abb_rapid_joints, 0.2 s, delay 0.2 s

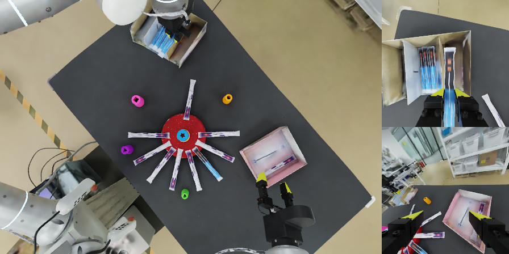R joints 29 -26 -25 122 -14 89 -3, 704 -264 201, 56 53 -64, 37 -85 -37, 85. L joints -15 -60 32 53 18 18 -17, 783 301 114, -2 -1 -100, 24 -97 1, 16. Camera 601 -7 845, 3 4 -100, 77 -64 0
T_ROB_R: MoveAbsJ [28.6,-26.0,-24.9,121.6,-14.4,88.6,-2.9], vmax, fine, tool0;
T_ROB_R: g_MoveTo 85.0;
T_ROB_L: MoveAbsJ [-14.6,-59.9,32.4,52.9,17.9,17.7,-16.9], vmax, fine, tool0;
T_ROB_L: g_MoveTo 16.3;

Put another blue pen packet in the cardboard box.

T_ROB_L: MoveAbsJ [-12.2,-58.2,33.3,53.2,18.0,19.6,-17.6], vmax, fine, tool0;
T_ROB_L: g_MoveTo 0.0;
